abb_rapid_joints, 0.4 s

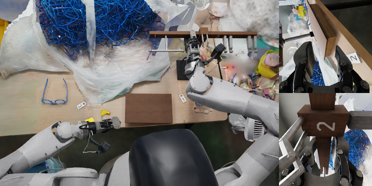R joints -152 52 141 -108 106 -22 -58, 619 -157 302, 100 2 -2, -2 0 -100, 31. L joints 95 -6 -50 -122 132 16 27, 272 160 62, 25 -89 -38, -12 36 -92, 43. Camera 45 54 1144, 34 0 -94, 2 -100 0
T_ROB_R: MoveAbsJ [-152.2,52.5,141.3,-108.0,106.4,-22.3,-57.6], vmax, fine, tool0;
T_ROB_R: g_MoveTo 30.6;
T_ROB_L: MoveAbsJ [95.2,-5.7,-50.2,-121.7,132.3,15.9,27.1], vmax, fine, tool0;
T_ROB_L: g_MoveTo 43.4;

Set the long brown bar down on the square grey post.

T_ROB_R: MoveAbsJ [-153.3,52.8,140.5,-107.8,105.4,-23.3,-57.9], vmax, fine, tool0;
T_ROB_R: g_MoveTo 0.0;
T_ROB_L: g_MoveTo 45.1;
